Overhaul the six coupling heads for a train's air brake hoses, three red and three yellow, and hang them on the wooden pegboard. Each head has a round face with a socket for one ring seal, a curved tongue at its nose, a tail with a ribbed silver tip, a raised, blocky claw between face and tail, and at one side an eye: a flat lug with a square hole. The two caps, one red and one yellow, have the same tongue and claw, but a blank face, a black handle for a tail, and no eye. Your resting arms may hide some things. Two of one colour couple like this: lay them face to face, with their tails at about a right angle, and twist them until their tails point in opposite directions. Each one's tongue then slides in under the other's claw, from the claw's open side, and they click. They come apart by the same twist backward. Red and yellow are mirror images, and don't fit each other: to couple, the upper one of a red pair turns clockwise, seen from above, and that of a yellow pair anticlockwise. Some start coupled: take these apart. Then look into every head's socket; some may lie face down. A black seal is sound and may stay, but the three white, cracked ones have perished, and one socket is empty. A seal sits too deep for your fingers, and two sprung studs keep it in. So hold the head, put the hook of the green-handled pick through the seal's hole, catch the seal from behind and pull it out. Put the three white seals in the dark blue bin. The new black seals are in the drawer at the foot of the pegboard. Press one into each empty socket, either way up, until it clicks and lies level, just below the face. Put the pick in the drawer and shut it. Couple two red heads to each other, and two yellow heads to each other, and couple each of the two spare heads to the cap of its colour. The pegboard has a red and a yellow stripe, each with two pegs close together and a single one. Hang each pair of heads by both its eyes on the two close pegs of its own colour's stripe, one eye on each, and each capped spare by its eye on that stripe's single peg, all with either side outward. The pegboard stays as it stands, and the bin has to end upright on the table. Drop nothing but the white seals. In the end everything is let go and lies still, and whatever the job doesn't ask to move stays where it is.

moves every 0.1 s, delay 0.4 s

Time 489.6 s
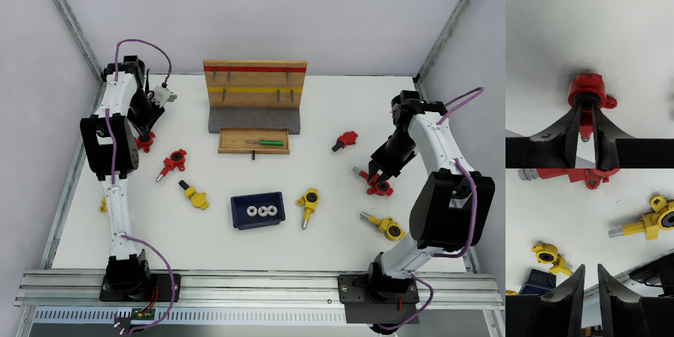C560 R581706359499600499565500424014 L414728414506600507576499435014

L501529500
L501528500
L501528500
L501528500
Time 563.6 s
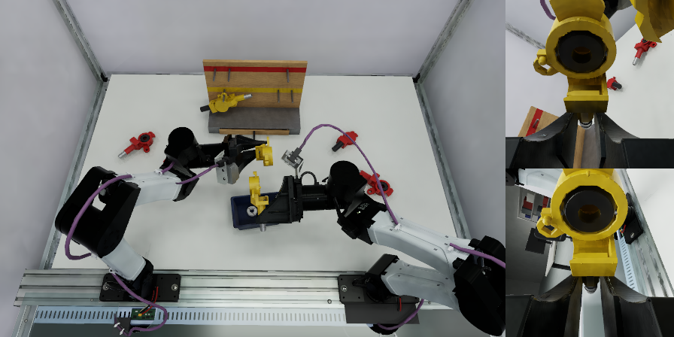C560 R501679325400506499505590544017 L508677368600491502508579439017

R499494510504500502490 L498511491497499502490
R499493510504500502490 L498510491497499502490
R499493509504500502490 L498511492497499502490
R500495508503500502490 L499512494497500503490
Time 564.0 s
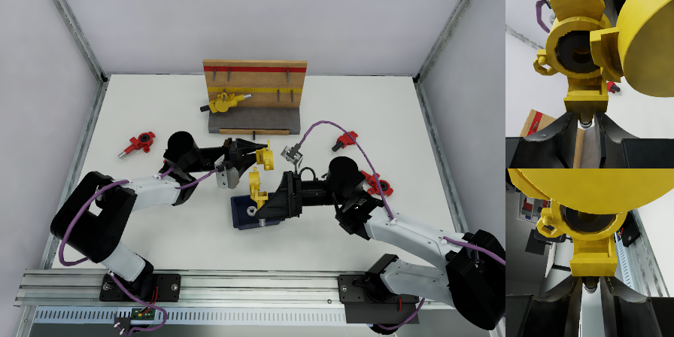C560 R501679327400506499505589544017 L509677365600491502508578439017

R500496505503500502490 L498513496497500503490
R500495505503500502490 L498514497497499503490
R500496504503500501490 L498513497497499503490
R500496504 L498513497497499503490
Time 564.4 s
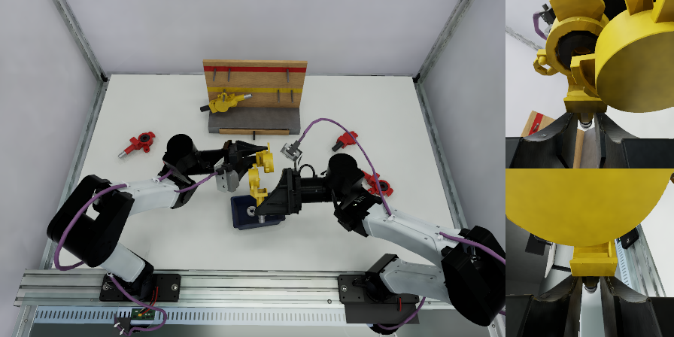C560 R501679329400505499504589545017 L509676364600490502509579439017

R500497504 L499512497497500502490
R500498503 L500508498
L500504499
L500502500
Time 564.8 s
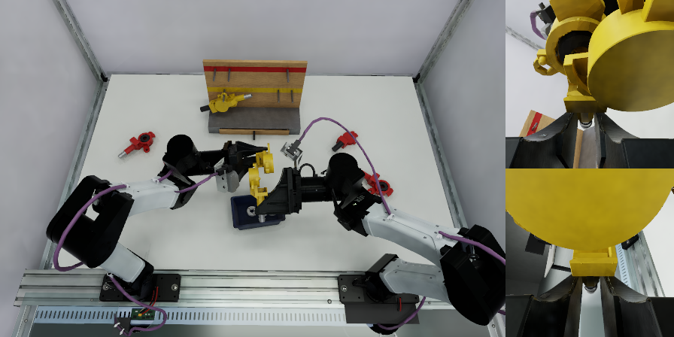C560 R501678329400504499503589546017 L508677364600492503508578438017

hold
hold
hold
R501500502 L499501498
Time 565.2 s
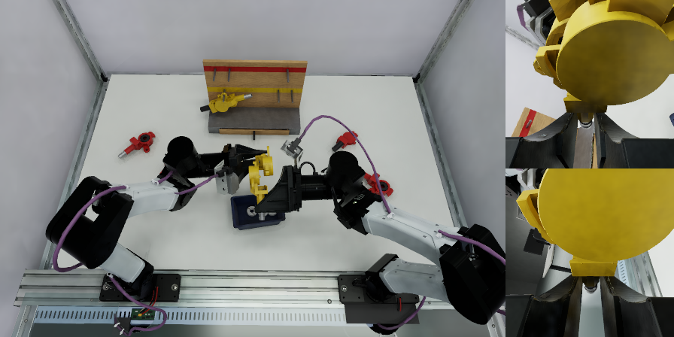C560 R501678330400504499503588547017 L508679363600492503508577437017

R502500503500499499490 L498501496
R502500505 L497500495
R502500505499499499490 L497497494502500500490
R502502503496499499490 L497493495504500499490
R502503501494500498490 L498491495506500499490
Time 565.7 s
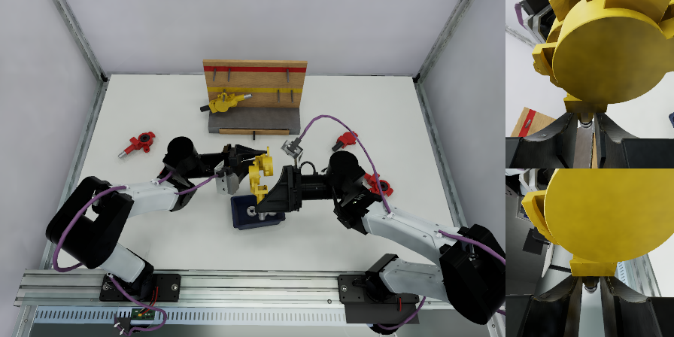C560 R501677330400504499503588548017 L508680363600493503507577436017

R502502500493500499490 L498492496507500499490
R502500499492500499490 L498493498507500500490
R502500499491500499490 L498493499507500500490
R501499499491501499490 L499492499507500500490
